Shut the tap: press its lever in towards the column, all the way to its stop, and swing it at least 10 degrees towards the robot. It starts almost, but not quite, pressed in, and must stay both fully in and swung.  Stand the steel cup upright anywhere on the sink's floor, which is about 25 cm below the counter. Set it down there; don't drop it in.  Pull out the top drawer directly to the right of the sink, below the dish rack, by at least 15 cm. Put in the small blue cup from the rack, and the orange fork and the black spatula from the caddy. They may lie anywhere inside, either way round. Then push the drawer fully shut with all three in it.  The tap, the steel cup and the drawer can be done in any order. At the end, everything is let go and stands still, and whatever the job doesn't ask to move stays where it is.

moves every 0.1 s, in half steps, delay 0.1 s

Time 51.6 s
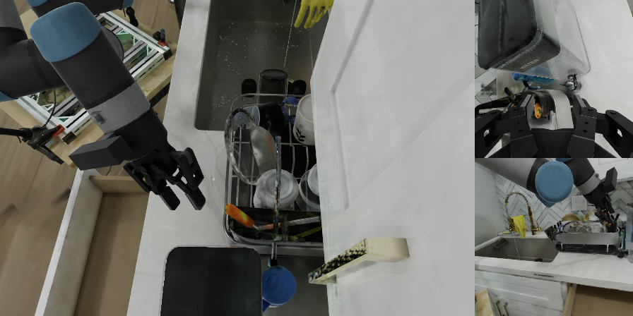C563 R482621291543574449421558518050

R628482480484510477500
R598488484488506484500
R572492489493504488500
R537498496497502495500
R519502499
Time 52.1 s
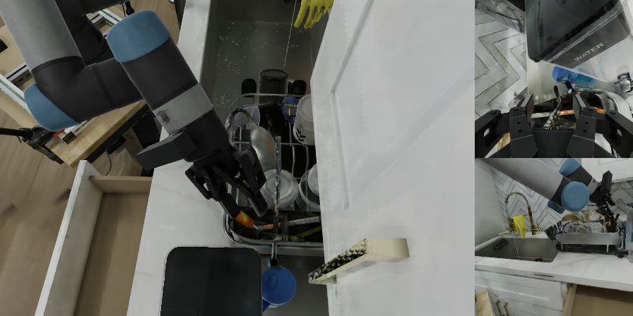C563 R504617287549562439430570516050

R506504502
R506504502
R506502502
R506502502
R504502501
hold
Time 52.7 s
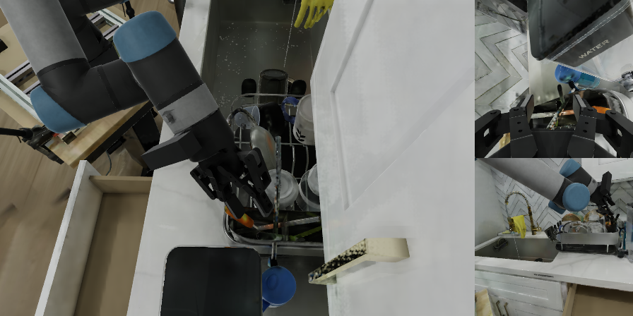C563 R506617287549562439431571516050

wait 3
R509510490500500500484
R518522480500500500484
R525532472500500500486
R525534470
R523530471
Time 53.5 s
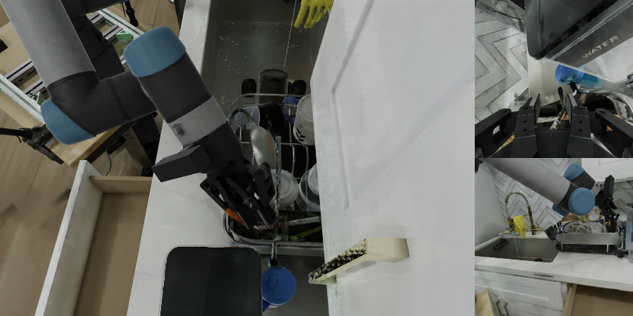C563 R509621284549562439431571516034

R520526474
R513514485
R504506493
hold
hold
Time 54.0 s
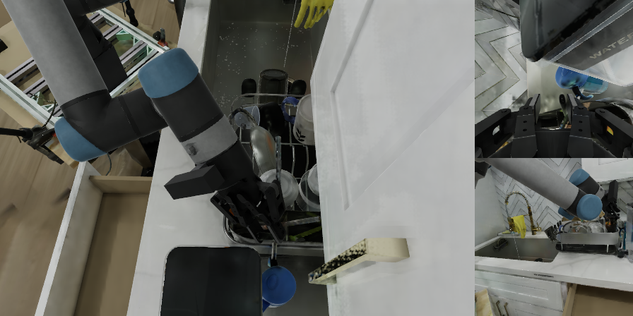C563 R512625280549562439431571516034

hold
R498500499500500500466
R498500499500500500466
R484482498498502499469
R470462496496504499484
R454440493497504497490
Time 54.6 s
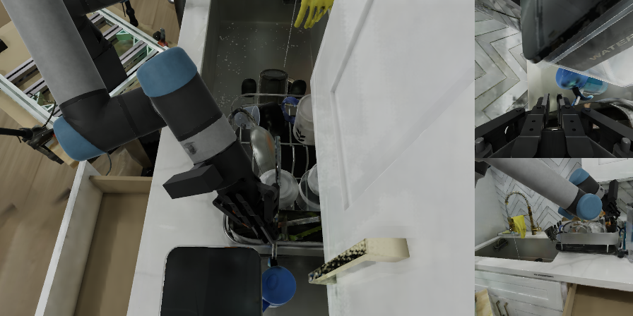C563 R511624280549561438431571516010

R448430492497504497490
R440416492499504498490
R436410492
R428400488
R425396485
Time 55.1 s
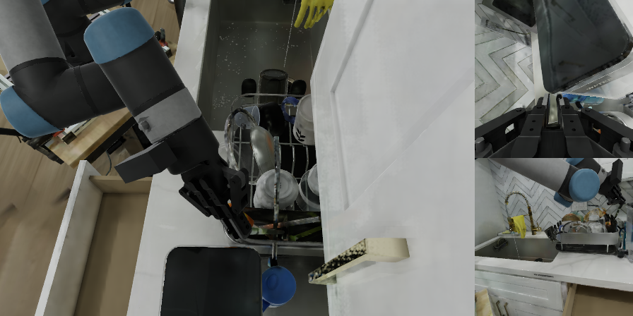C563 R499607278548560436433572516010

R420400488502498501490
R417408492504496501490
R401434504511492505490
R389456513518490509490
R376488521527486514490
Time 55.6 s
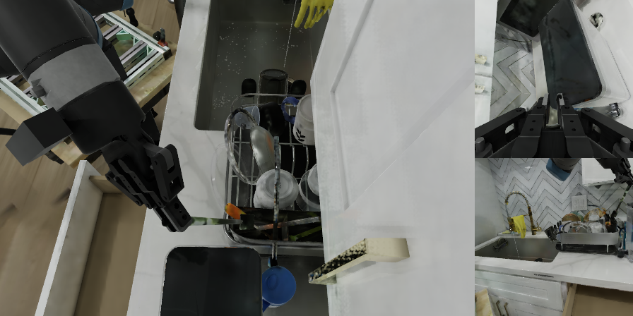C563 R480589276549564441431570518010

R371506522533482515490
R379542518541478518490
R390568513544476521490
R400594508548474522490
R403604506548474522490
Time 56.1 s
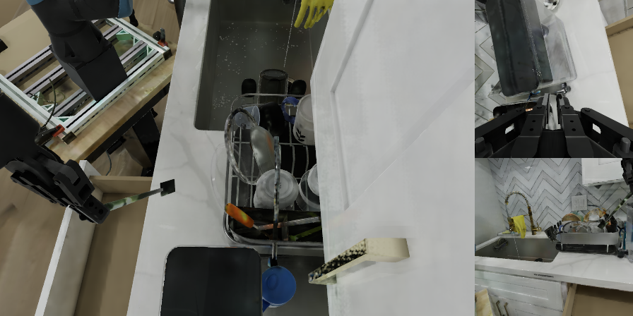C563 R453597281545585472418552525010

R406612503550474522490
R408616503549474524490
R418622502550474522490
R427626502548474522490
R443634503545476519490
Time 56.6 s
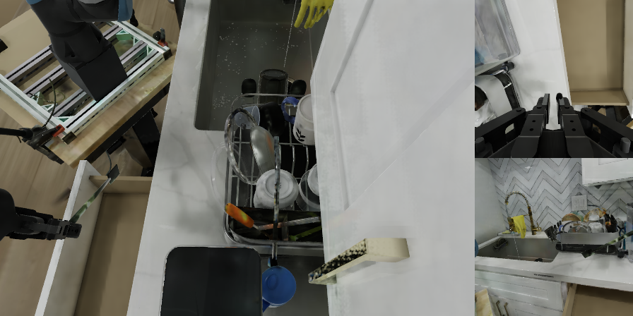C563 R434621282532594512407529523010

R454638502542478520490
R468642502539480517490
R479644500537480516490
R489644503534482513490
R491644502531482515490
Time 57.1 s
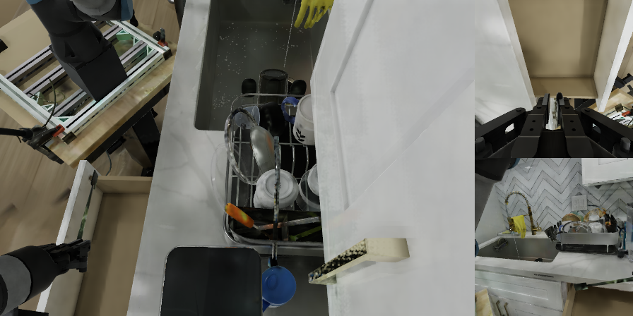C563 R424656282512586550401507511010

R495644503522488510490
R498646501515492506490
R501646502506498502490
R502648501
R504644501
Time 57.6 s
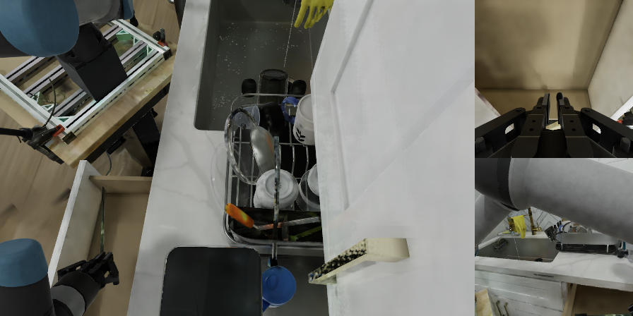C563 R423686283503579562400500504010

R504640501
R503612503
R501586502
R501558502
R502548501
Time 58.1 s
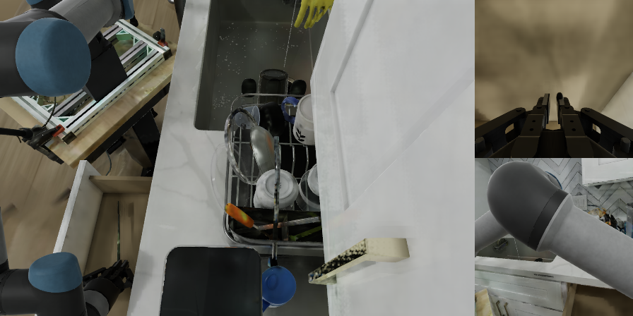C563 R423715283502579562400500504010

R502528501
R502512501
hold
hold
hold
R502500501500500500526
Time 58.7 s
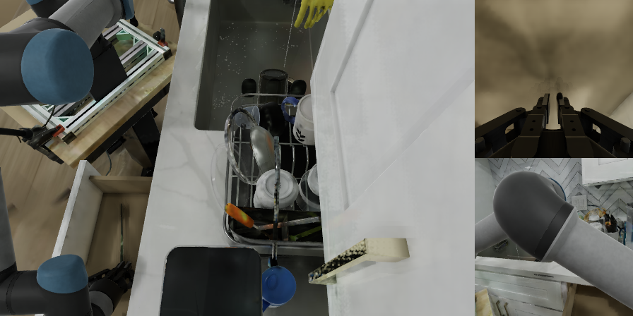C563 R423720283502579562400500504010

R502500501500500500526
R499478487500500500526
R498458477500500500515
R493420465498496499500
R490396462495492496500
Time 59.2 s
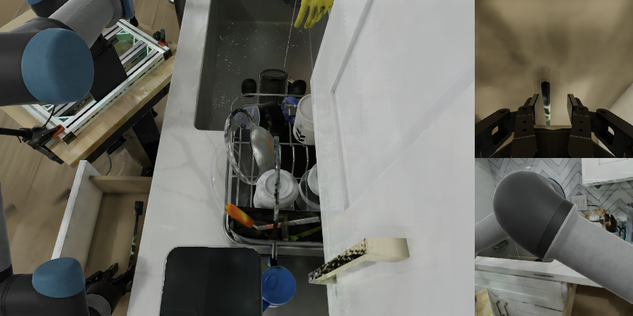C563 R423717281502579562400500504036

R484370475488482492500
R484362491482476489500
R486352504477468487500
R490352506477468485500
R507354512475464485500
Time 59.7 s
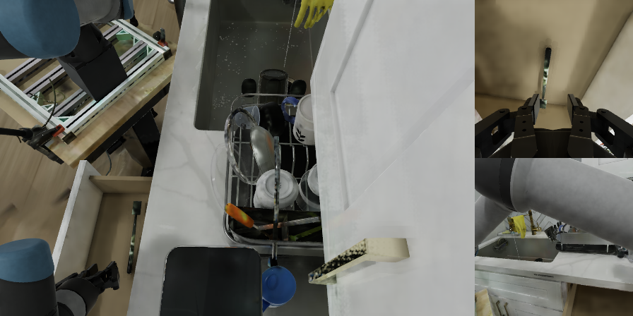C563 R421687278498585553401507486036

R522358517476464483500
R545364525473462484500
R557368528476462483500
R572376532475462485500
R576380532476462483500
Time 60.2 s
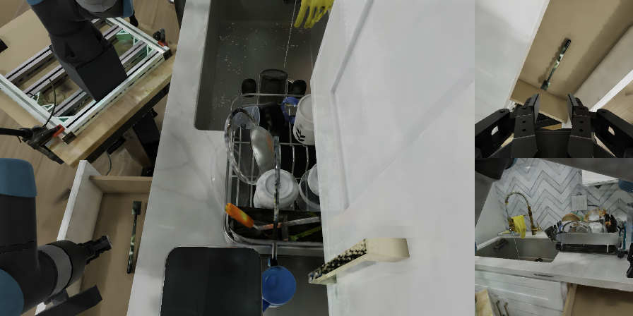C563 R429657283497594535411514456036

R582384533476464483500
R580382533476462483500
R582384533476462483500
R582384535474462482500
R597398531474462482500
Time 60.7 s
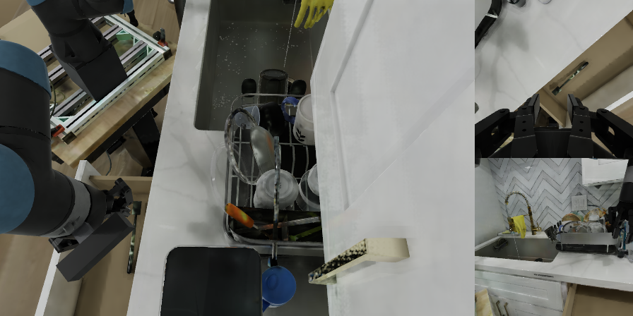C563 R448631290503599516430513430036

R608410528474462482500
R628446519475464485500
R636468513477466485500
R636492505479470486500
R626500502483472487500
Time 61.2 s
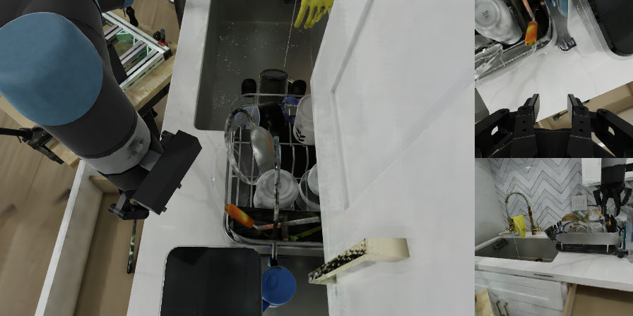C563 R475617295513599499455505411036

R594504499486480490500
R569502498491486495500
R532500498494494498500
R513500499
hold
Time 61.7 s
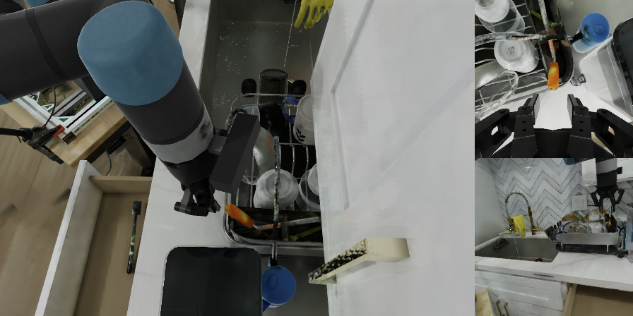C563 R492618295519598493466500406036

hold
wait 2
R505516497
R509536496
R512552495
R513556497
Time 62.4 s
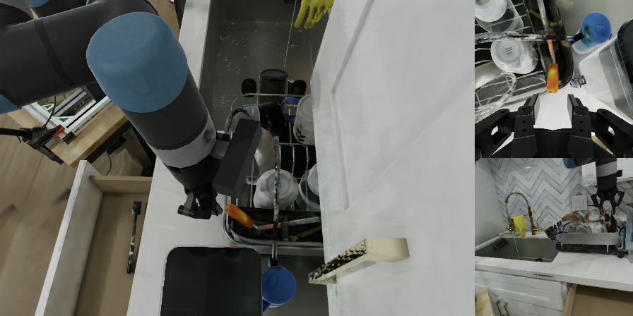C563 R493621294519598492466499406036

R513554497
R513552499
R506534500
R504518501
R499506502
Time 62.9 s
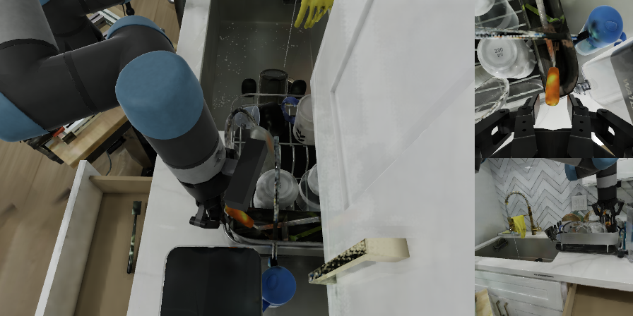C563 R495631294519598492466499406036

R499506502
R499506502
R500504500
hold
hold
hold
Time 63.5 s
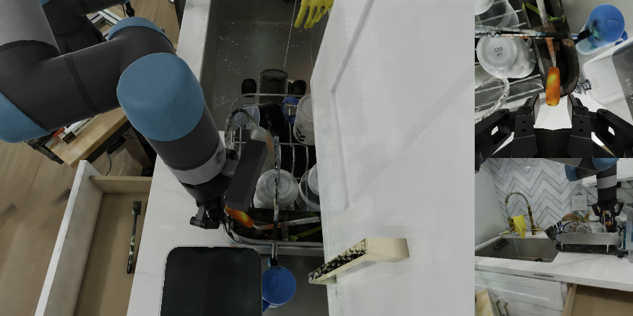C563 R495631294519598493466499406036

hold
R500502500501500498464
R500500500501500498464
R501500498500500500466
R499498496500500500481
R496496493500498500482
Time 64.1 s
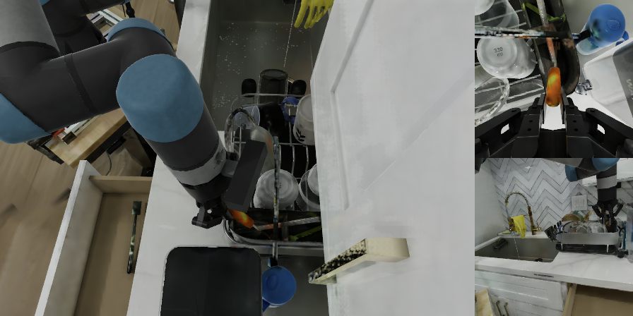C563 R495631294519598493466500406018

R494496492500496500482
R491492489498492501490
R489492489498490501490
R483486487496488501490
R479482486496488499490
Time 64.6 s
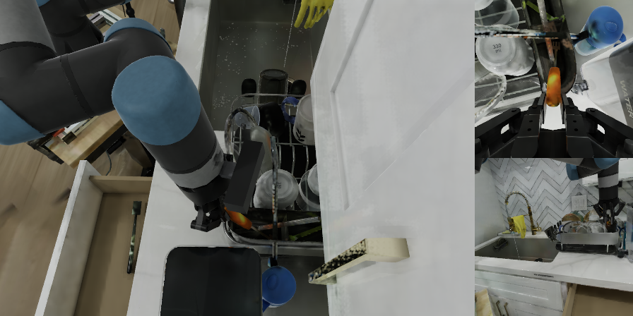C563 R494631292519598493472499404018

R478478488496488499490
R478478488496490501490
R486482492498494501490
R491488493
R495492496
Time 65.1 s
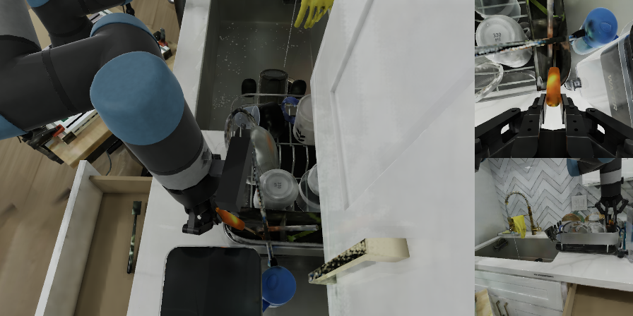C563 R491628291519598492479496402018

R497494495
R497494497
R499496498
hold
hold
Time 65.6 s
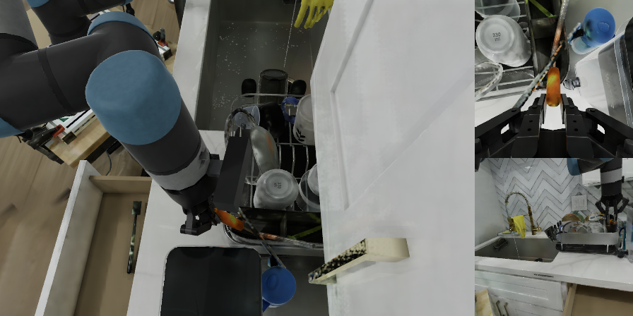C563 R490627290519598492479496402018

hold
R498498499500494500490
R498498499500488500490
R500498500500486500490
R500498500500486500490
R498498501500488500490
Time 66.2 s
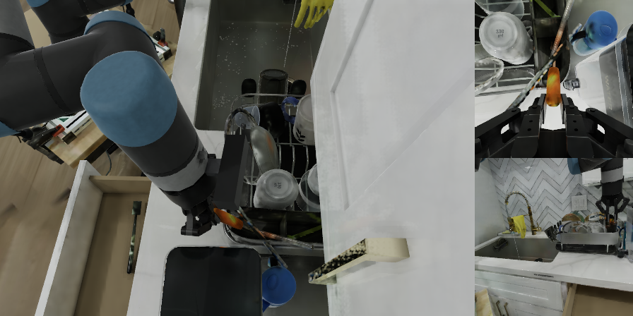C563 R490626290519598493486496401018

R494498500500488500490
R487488503500494500490
R478480506
R473476507
R473478507502498499490
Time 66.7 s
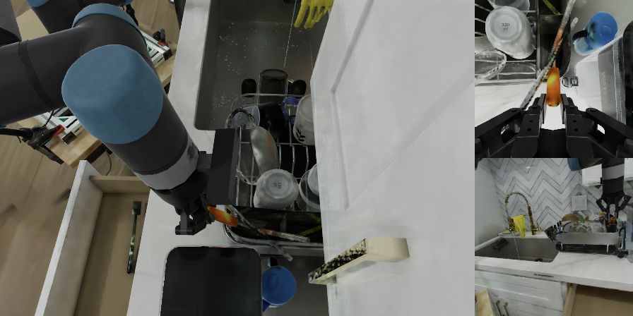C563 R487624290520598494491495400018

R484488506
R494496507
R501502504
R501500504
R501500504
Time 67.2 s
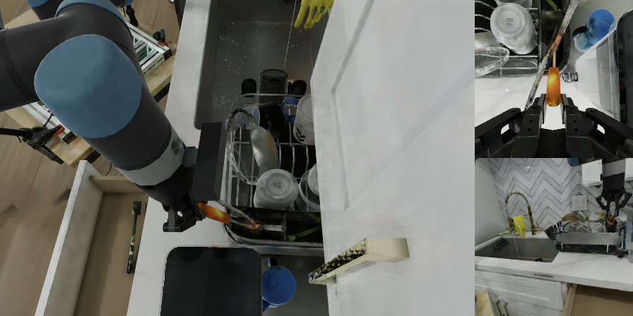C563 R484621291521598495492496400018

hold
hold
hold
R486488504
R472474505
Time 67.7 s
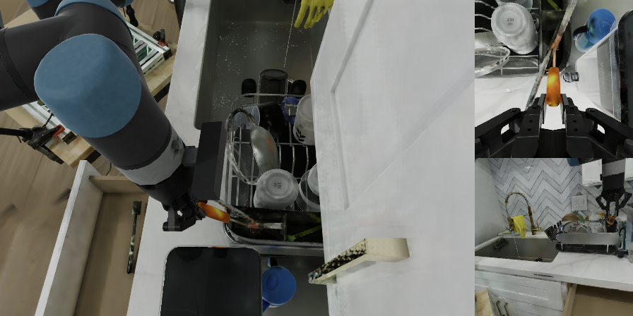C563 R484621291520598495492497400018

R457460507
R453458506
R451456505
R451458505
R449452504
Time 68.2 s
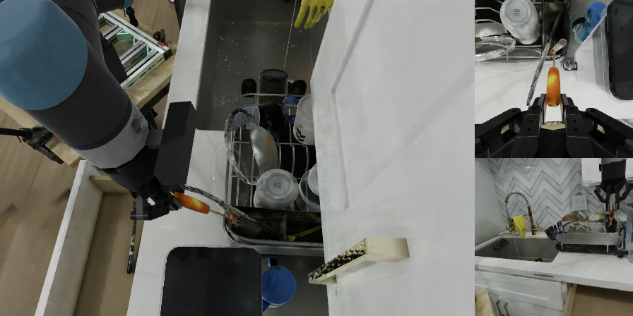C563 R475612292521598495492497400018

R446448506
R443440505
R439436504
R448442502
R458452501
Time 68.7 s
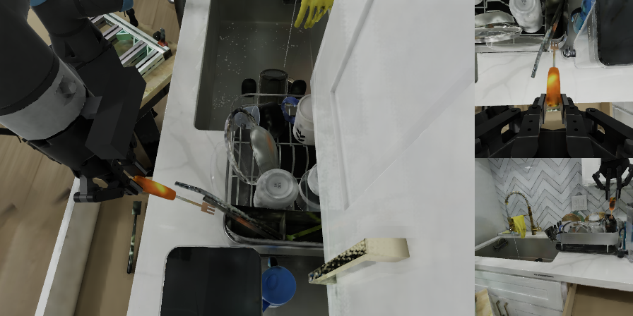C563 R462600294520598495492497400018

R478474498
R488486497
R499496498
R499496498
R499498496
R499498496
hold
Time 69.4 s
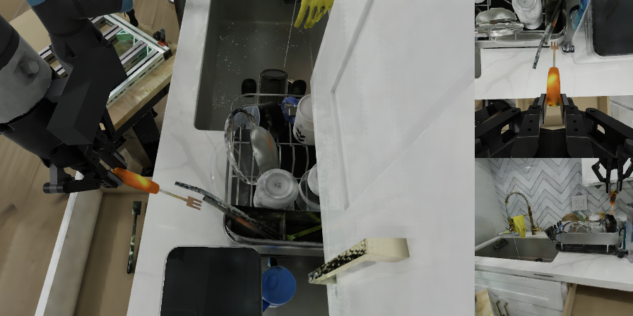C563 R459596295520598495492497400018

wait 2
R476500495501492498490
R452498493503484497490
R420500490508472494490
R406504488510464493490
R409528483511456489490
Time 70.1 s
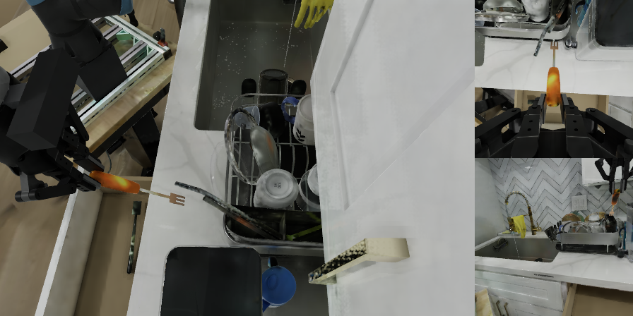C563 R451595293523597499501499400018

R422550481512454487490
R440580477514448485490
R447596473514446485490
R450614470516440486490
R448620469517438484490
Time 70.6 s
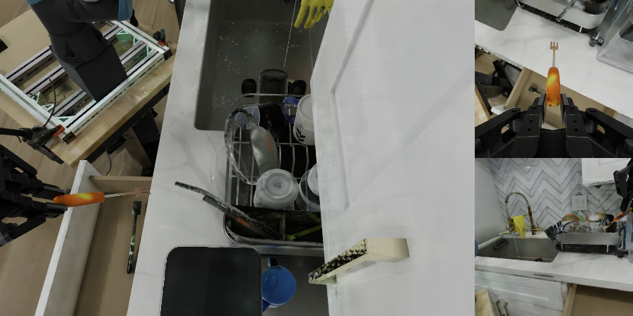C563 R433610288529593521543507410018

R446624469519434484490
R446624469519434483490
R450628470517436484490
R454630471517440484490
R462634473514444485490
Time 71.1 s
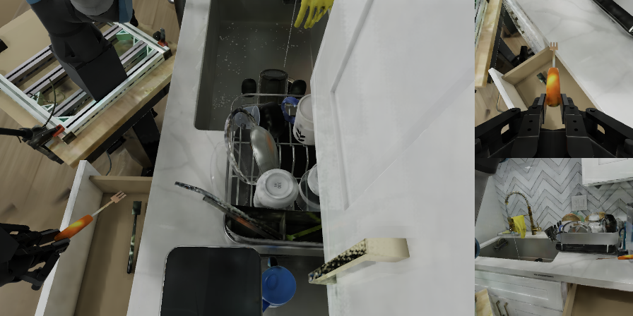C563 R421638281523585548583508444018

R468636472516448488490
R478640475513452489490
R484640477513456489490
R489640480511460491490
R491640481511462491490
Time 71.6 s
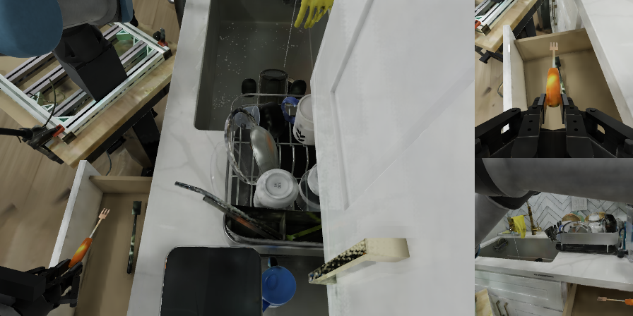C563 R415669274510577563598503481018

R496642486508474494490
R500644494505484495490
R502638501502494499490
R503632503
R503606503
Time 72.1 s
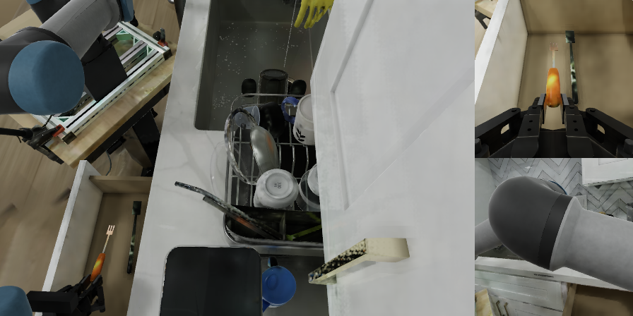C563 R413697272503574567600500496018

R503582503
R503556503
R503548503
R503528503
R504514501
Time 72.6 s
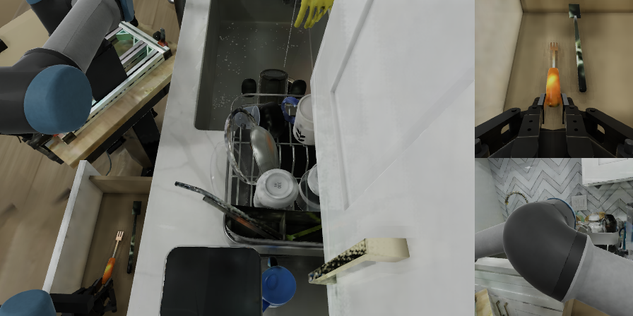C563 R413716272503574567600499496018

R503504503
R503504503
R503504503
R503502503
R501502502
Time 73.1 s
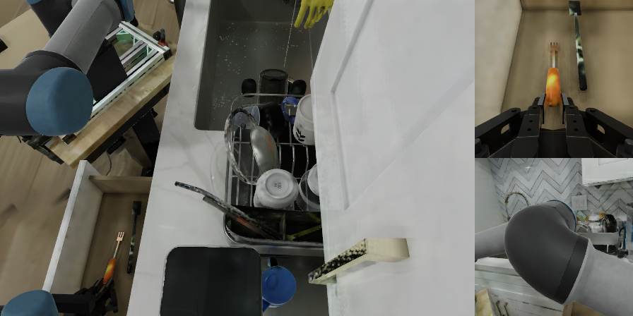C563 R414716272503574567600500496018

hold
hold
hold
R500500500500500500540
R500500500500500500540
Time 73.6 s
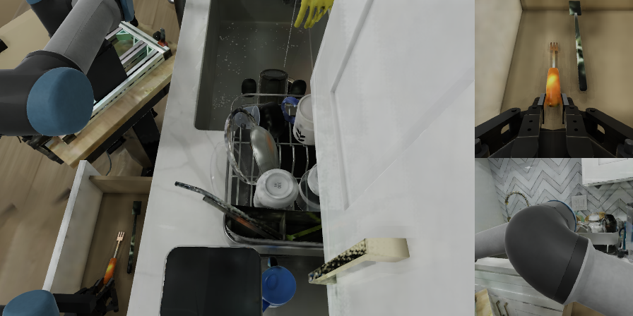C563 R414717272503574567600500497018

R501478488500500500540
R503456476500500500531
R506428471498500501519
R506418477495502503507
R505408504490502507500
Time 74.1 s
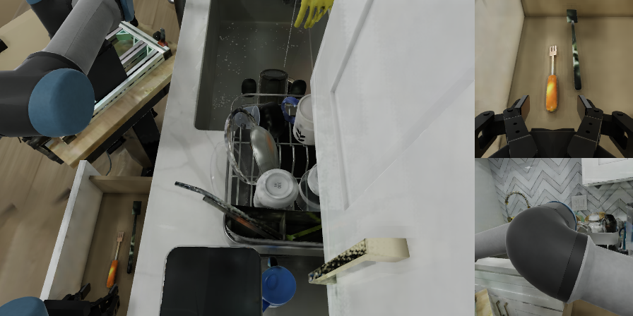C563 R414708268502575567600500497060

R503404528485504508500
R503388555478504513500
R505376564473506513500
R511370574473506515500
R516374575473506513500
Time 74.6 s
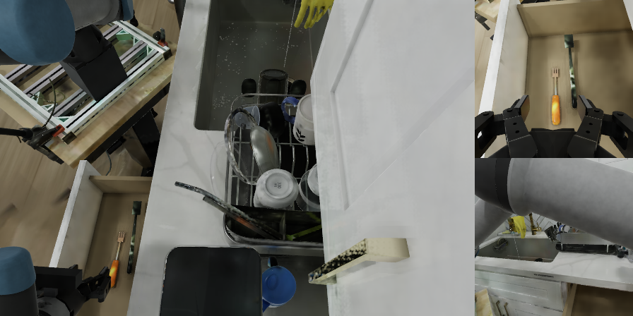C563 R415688276498582557600507494060

R531382581473506513500
R540388586473506513500
R555400592475506514500
R563410594478504513500
R573418597480504511500
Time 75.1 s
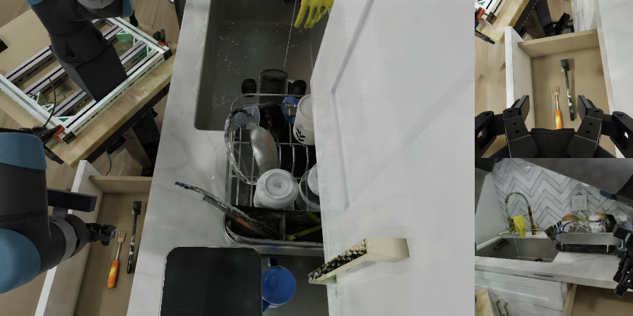C563 R424660297490592538598517486060

R575420598480504511500
R574422599478506511500
R574422599478504511500
R574422599478504511500
R577422598480504511500
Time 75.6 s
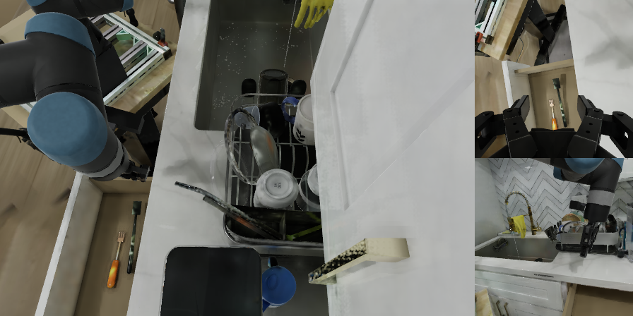C563 R441643320482596524595522480060

R574424599480506511500
R574424599480506511500
R574426599480504511500
R578426599480504511500
R591440592478504511500
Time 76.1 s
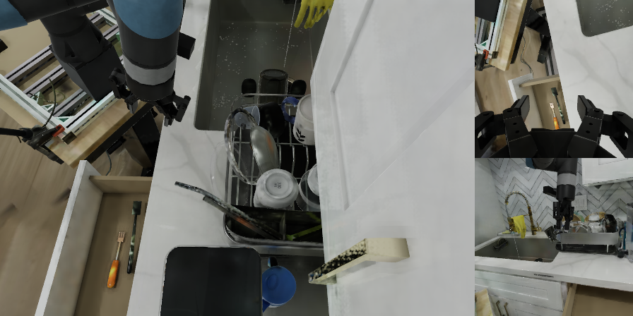C563 R459626342474596510592528473060

R603450585476506512500
R619482564475506514500
R630506547475506514500
R635536521476506512500
R632550510476506512500
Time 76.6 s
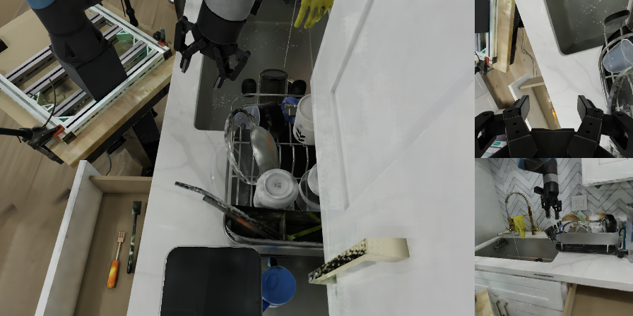C563 R485620358464593493588531464060

R618556500480504511500
R608552499483504510500
R577556492488502505500
R553564488493502504500
R523562486
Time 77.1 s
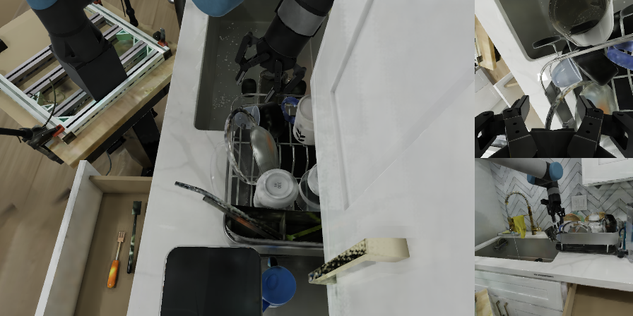C563 R509633358457589481585532457060

R512556487
R502532492
R499516496
R497502497
R497502497
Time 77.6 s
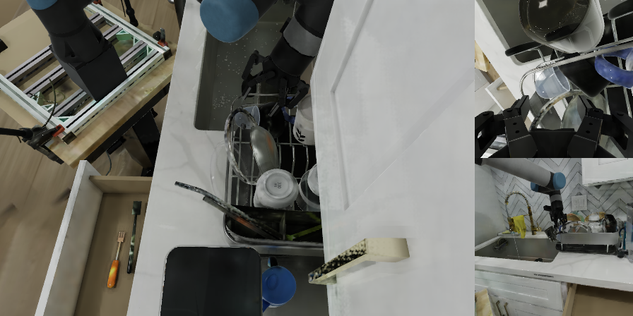C563 R511641356457588481584532457060

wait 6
R495510496
R489520495
R485528494502500501500
R487528494504500499500
R490524497514502502500
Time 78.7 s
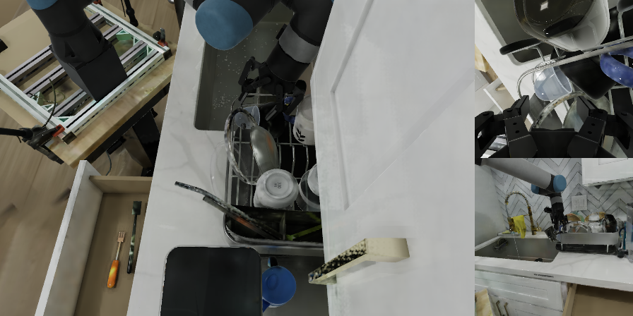C563 R509645355457588481584532457060

R492522500520502502500
R495518503524502503500
R497516503523500500500
R499514504523500500500
R498512501523500500500
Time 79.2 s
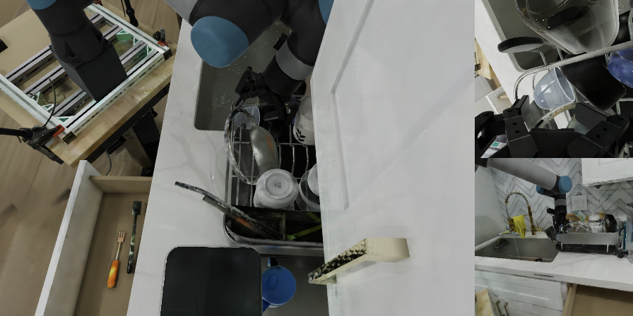C563 R507649355456589495583539462060

R499508502514502502500
R502504501506502502500
hold
hold
hold
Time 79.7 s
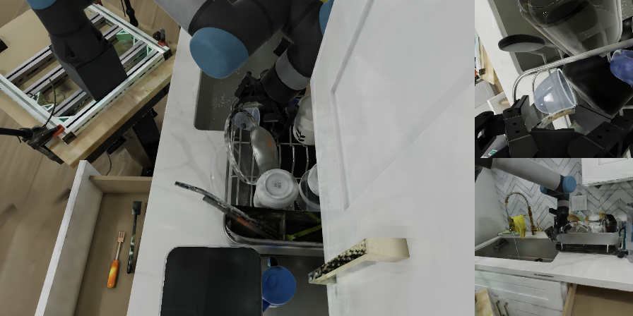C563 R507650355455589503583543464060

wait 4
R504490499500498500492
R509480498500498500492
R511474497500500500493
R511476497
R507484498
R504494499
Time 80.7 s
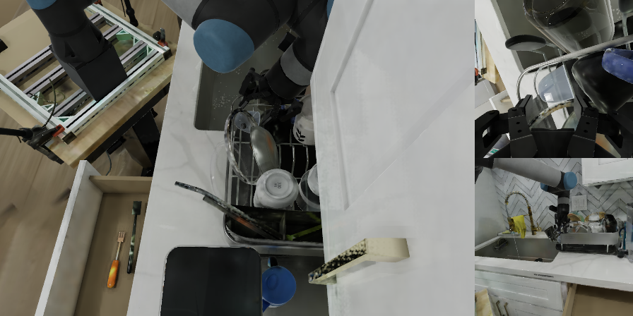C563 R508646355455589503583543464052

hold
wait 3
R495510503501500498508
R490524506502502499508
R488526505502504499507
R491520504
